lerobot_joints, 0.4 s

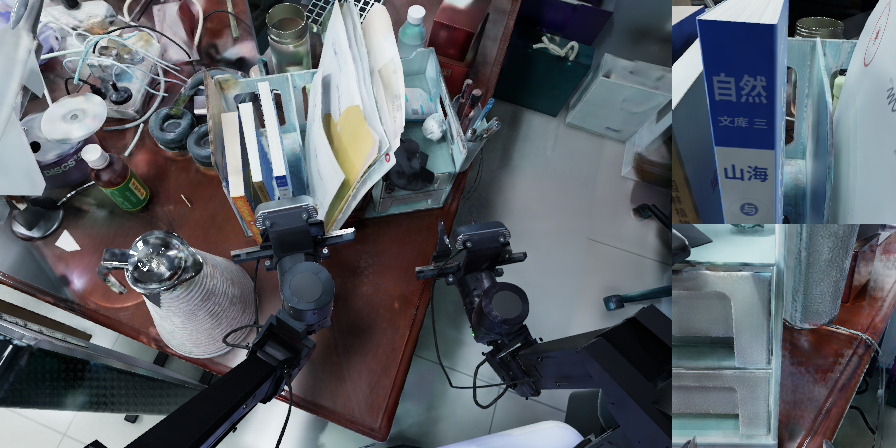R joints 15 102 19 77 21 2, 396 -246 79, 99 -7 -14, -7 -100 1, 46. L joints -46 112 64 41 -44 -5, 455 13 167, 99 -3 -13, -3 -100 1, 15. Camera 151 8 779, 38 -8 -92, -22 -97 0
{"right_j1.pos": 15.2, "right_j2.pos": 102.3, "right_j3.pos": 18.9, "right_j4.pos": 77.4, "right_j5.pos": 20.8, "right_j6.pos": 1.7, "right_grip.pos": 52, "left_j1.pos": -46.0, "left_j2.pos": 111.9, "left_j3.pos": 63.8, "left_j4.pos": 40.8, "left_j5.pos": -43.8, "left_j6.pos": -5.3, "left_grip.pos": 18}

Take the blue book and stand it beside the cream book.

{"right_j1.pos": 15.2, "right_j2.pos": 102.3, "right_j3.pos": 18.9, "right_j4.pos": 77.4, "right_j5.pos": 20.8, "right_j6.pos": 1.7, "right_grip.pos": 53, "left_j1.pos": -45.7, "left_j2.pos": 113.0, "left_j3.pos": 63.8, "left_j4.pos": 41.9, "left_j5.pos": -41.6, "left_j6.pos": -4.8, "left_grip.pos": 31}
